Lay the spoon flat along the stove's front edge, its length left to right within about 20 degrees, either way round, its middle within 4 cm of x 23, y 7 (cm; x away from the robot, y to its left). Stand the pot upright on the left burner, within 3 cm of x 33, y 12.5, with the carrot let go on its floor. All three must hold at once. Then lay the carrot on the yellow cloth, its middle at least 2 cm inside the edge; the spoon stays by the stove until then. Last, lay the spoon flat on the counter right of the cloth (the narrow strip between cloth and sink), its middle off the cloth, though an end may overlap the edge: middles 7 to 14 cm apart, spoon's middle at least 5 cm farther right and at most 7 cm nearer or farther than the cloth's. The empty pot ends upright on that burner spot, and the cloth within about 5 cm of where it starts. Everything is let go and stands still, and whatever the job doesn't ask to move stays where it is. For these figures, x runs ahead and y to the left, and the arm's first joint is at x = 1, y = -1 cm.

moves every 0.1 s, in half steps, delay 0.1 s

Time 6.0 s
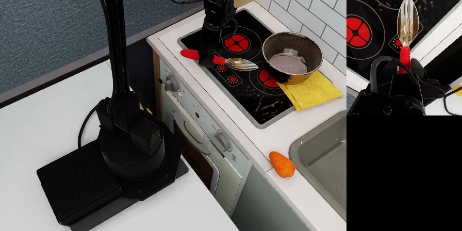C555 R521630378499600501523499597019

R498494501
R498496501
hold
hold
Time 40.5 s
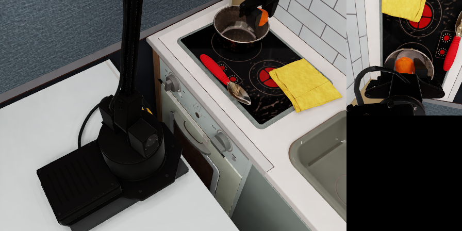C555 R549616389510599510577486563029

R548510440493506508490
R548512440494506510490
R548516440494508510490
R548516440494508510490
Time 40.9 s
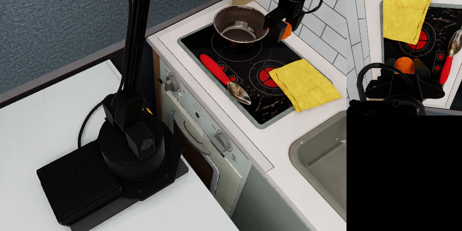C555 R558615378507600506579491560029

R546528443494506510490
R542544445494506510490
R535550449494506510490
R520534467495504507490
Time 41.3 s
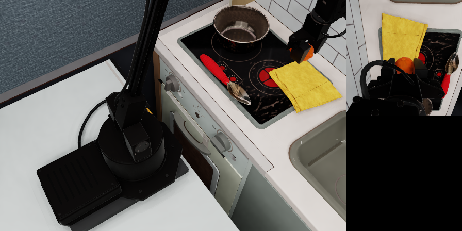C555 R567621368501600503582497557029

R511536482
R506540490
R505546493
R504540491
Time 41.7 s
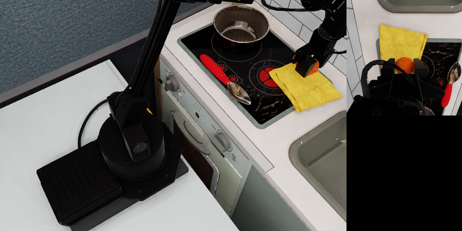C555 R569625366501600502583498556029

R504534491
R502528492
R499528491
R499528494
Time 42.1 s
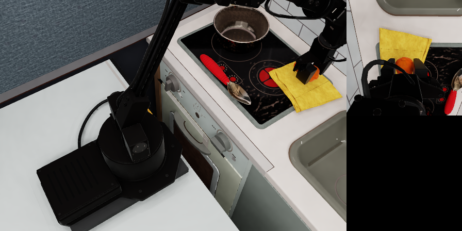C555 R570629366501600502583498556029

R497528495
R497528495
R497524495
R497518495498500504517
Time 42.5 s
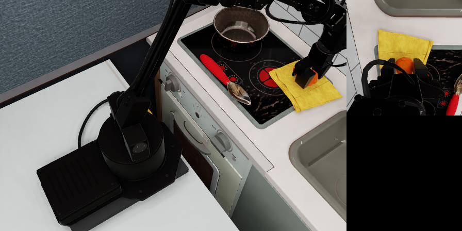C555 R570632365501600502583498556029

R497514495499500503517
R495512496499500503513
R498510497
R498510497
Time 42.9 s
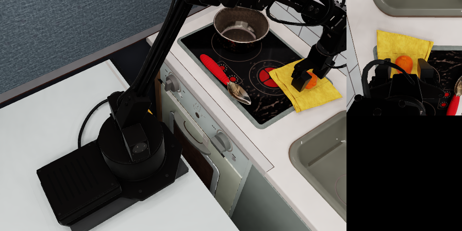C555 R570632365500600502583499556045

R498510497
R498506497
R499504498
hold
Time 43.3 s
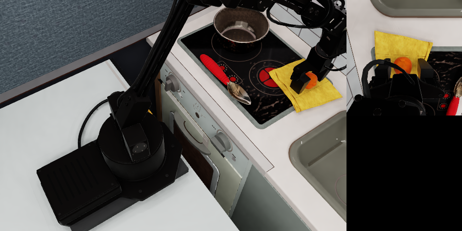C555 R570633365499600501583500556045

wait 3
R500470500
R500444500
R470436508
R445432516
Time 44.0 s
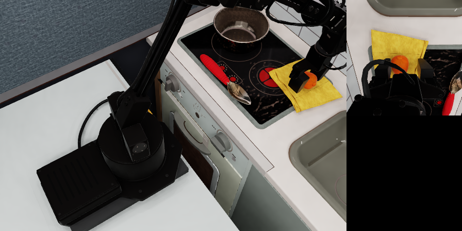C555 R568628364499600501583500556045

R426458520
R421488523
R422504522
R453500515
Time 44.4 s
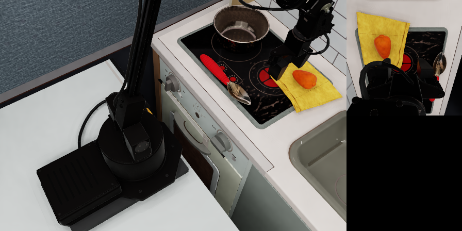C555 R554625366498600500583502556045

R452498516
R440504516
R426506520501500497500
R452500516
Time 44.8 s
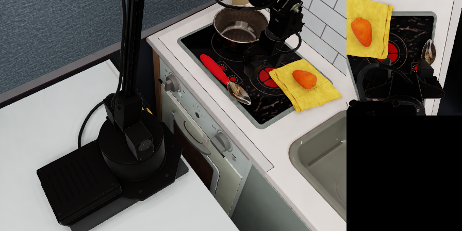C555 R543627369498600500583502555045

R460500514
R460500514
R459502512
R465500511
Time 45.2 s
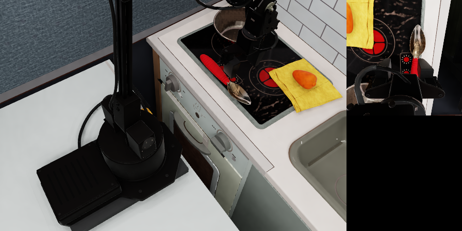C555 R535628371499600500583501556045

R473498509
R477498509
R482498508
R482498508
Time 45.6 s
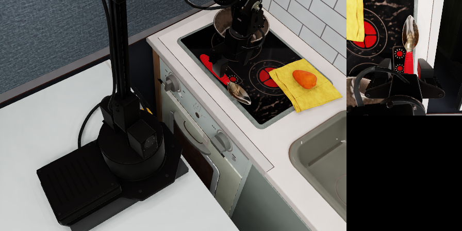C555 R531629371499600500583501556045

R483498507
R483498507
R483498507
R487496505
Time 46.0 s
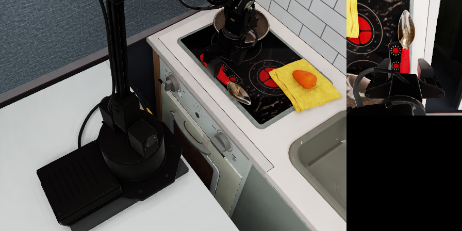C555 R528629372499600500583501556045

R494494506
R498494504
R498496504
R498496504
R498494504
R498496504
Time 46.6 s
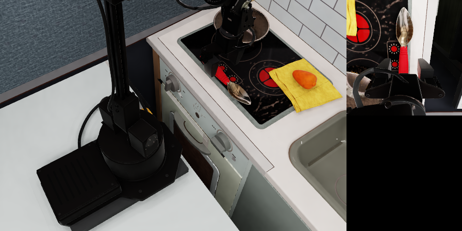C555 R528629372499600500583501556045

hold
hold
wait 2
R500518500
R499534498
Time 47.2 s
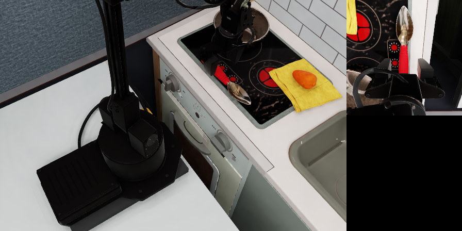C555 R528629373501600502583498556045

R495542496
R494544494
R497534495
R497526495
